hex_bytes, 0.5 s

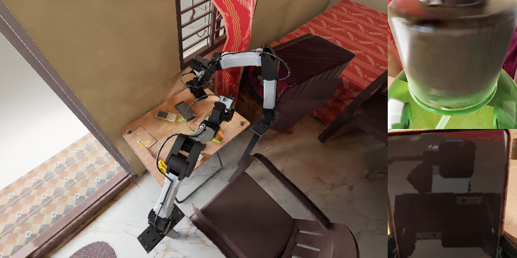R 22 819 783, -33 93 16, 83 20 52, 77. L 180 800 646, 46 30 83, 87 0 -49, 65. Camera 946, 0 85 53, 100 0 0

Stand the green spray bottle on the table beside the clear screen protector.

800800800800800800A0F7D277779A7FF7EC7FAC02
